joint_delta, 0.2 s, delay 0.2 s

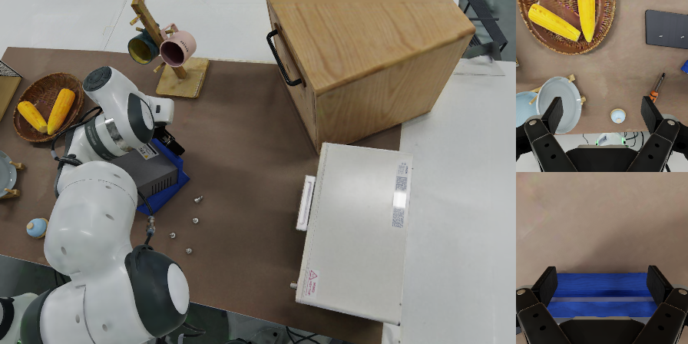R joints 22 25 5 -97 -5 122 64, 594 -76 81, 4 -4 -100, -57 -82 1, 88. L joints -2 1 0 -88 0 90 4, 560 380 351, 2 2 -100, -8 -100 -3, 88. Camera 254 -572 924, 31 24 -92, 20 -96 -18

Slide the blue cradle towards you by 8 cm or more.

R501497512500527488506500
